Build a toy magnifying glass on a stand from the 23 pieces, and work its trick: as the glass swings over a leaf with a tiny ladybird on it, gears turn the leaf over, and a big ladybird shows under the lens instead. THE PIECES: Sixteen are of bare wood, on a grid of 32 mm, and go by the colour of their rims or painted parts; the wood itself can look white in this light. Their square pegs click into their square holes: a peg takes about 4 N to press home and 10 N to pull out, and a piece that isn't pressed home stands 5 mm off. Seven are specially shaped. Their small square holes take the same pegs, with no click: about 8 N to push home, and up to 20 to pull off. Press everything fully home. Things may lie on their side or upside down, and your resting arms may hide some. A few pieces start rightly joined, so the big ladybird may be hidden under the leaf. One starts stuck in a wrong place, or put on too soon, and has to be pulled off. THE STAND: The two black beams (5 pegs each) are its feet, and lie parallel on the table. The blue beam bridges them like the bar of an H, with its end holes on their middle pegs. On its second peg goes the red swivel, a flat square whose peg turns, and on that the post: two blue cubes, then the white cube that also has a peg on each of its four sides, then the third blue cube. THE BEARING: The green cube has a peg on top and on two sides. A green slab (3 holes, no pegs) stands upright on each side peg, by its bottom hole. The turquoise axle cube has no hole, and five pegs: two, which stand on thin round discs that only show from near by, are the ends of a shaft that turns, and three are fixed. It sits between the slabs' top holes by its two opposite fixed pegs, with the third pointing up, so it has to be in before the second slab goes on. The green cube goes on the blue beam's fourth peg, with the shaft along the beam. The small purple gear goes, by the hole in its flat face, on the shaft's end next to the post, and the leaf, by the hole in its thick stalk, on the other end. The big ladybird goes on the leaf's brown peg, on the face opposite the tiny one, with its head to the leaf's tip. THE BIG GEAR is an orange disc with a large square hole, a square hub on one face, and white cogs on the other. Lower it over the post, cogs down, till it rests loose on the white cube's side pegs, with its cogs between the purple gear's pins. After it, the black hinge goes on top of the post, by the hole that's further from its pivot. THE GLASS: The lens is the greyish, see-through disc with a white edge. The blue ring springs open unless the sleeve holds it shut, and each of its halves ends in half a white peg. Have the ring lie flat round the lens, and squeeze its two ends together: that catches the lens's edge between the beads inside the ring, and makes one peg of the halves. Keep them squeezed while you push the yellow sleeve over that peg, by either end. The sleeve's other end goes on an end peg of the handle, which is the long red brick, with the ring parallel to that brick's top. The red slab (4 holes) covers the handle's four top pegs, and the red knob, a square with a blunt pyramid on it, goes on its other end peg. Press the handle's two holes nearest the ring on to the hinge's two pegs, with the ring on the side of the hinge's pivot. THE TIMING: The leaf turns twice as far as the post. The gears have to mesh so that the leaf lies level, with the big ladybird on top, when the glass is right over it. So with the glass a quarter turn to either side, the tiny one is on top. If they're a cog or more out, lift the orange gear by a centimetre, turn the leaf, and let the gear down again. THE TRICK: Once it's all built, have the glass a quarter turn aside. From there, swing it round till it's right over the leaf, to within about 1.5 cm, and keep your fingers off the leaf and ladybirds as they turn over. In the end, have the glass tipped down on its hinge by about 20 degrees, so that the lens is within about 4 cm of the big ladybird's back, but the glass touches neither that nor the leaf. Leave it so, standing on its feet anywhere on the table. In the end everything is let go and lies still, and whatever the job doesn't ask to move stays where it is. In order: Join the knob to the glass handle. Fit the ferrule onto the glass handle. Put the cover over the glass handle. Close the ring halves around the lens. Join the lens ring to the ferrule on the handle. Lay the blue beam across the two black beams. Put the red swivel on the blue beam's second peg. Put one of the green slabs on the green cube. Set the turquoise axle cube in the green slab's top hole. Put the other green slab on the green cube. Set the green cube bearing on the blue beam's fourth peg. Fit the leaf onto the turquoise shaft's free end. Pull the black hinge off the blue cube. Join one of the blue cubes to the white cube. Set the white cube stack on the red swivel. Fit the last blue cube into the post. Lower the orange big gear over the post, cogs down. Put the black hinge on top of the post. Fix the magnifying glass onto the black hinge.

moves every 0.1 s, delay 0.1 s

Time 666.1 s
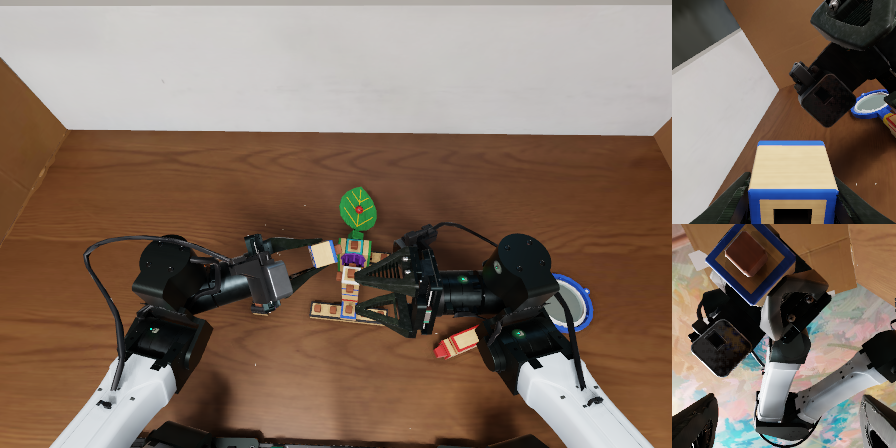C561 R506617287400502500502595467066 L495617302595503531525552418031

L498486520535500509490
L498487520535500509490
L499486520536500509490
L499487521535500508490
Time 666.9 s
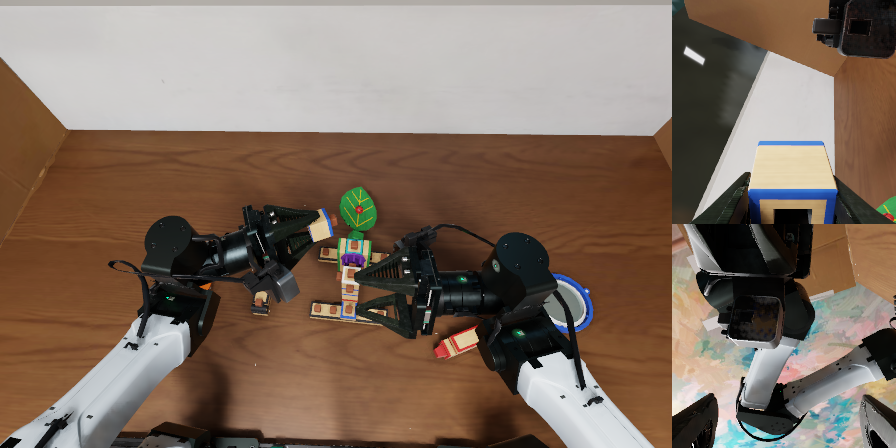C561 R506618288400503499503593463066 L494617313595497532514594468031

R494480533496499495500 L498488521534499509490
R495481533499499496500 L498489521534499508490
R494482533500499496500 L498490521534500508490
R494485534499498495500 L499492522533500509490
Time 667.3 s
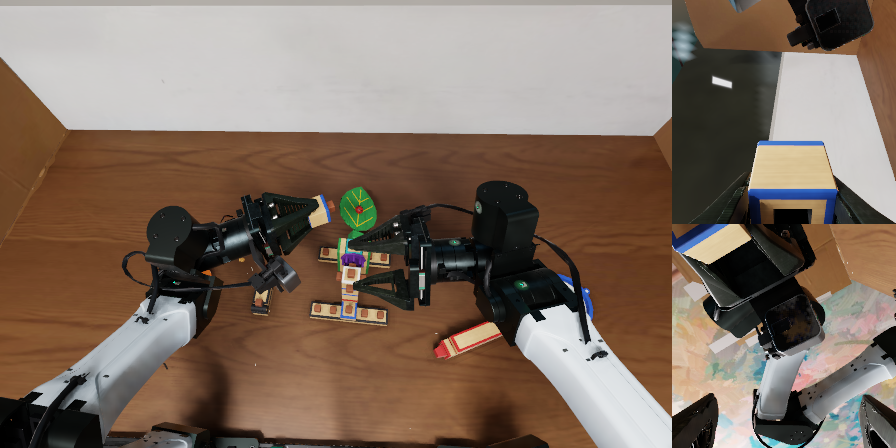C561 R504615297401510498510585448066 L493616318595494532506600501031

R494487536499498495500 L499493522532499509490
R494489539500498495500 L499491520533499508490
R494491539499499495500 L498491520532499508490
R493494542498499494500 L498493519528499507490
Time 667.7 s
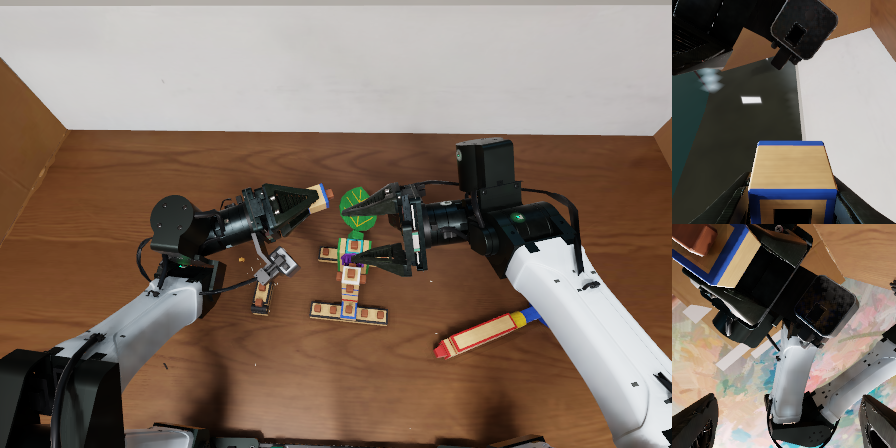C561 R503612307402517494517576437066 L493617323595492530498595532031

R493497543497499493500 L499493517525499506490
R493502544497499493500 L499493514520499505490
R494506544497499493500 L500493512516500503490
R495508540497499493500 L500492510512500502490
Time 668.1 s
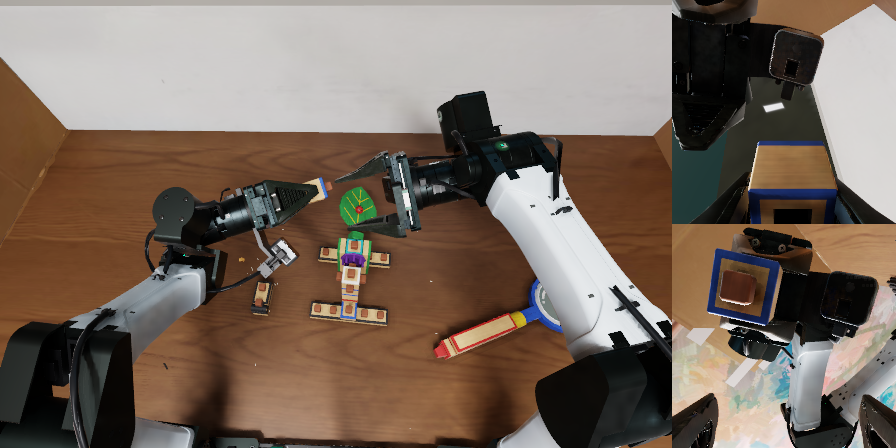C561 R501611319403524490524565428066 L492617327596491528493585552031

R495510538497499494500 L500493508507500501490
R496509530498499495500 L500496506503499500490
R497509523499499496500 L500500505501499500490
R498507515 L500500506
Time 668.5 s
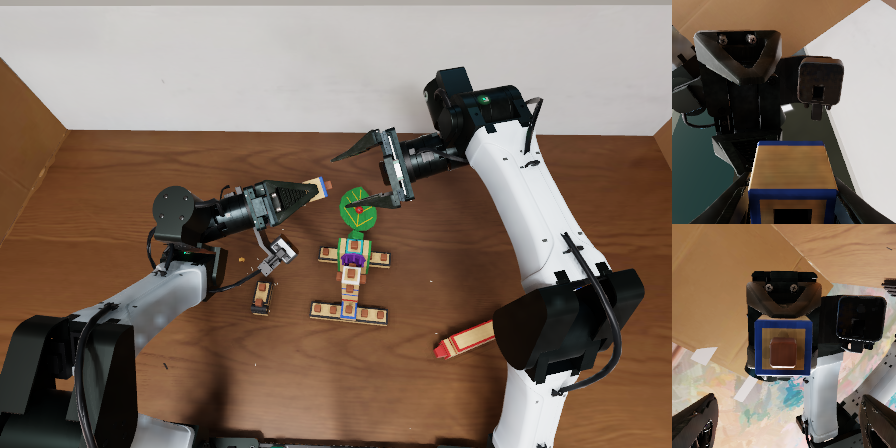C561 R501612328405529487528557423066 L492617327596490527492582557031

R498505510 L500499506
R499505507 L500499506
R499505506 L500499506
R499506506 L500499505
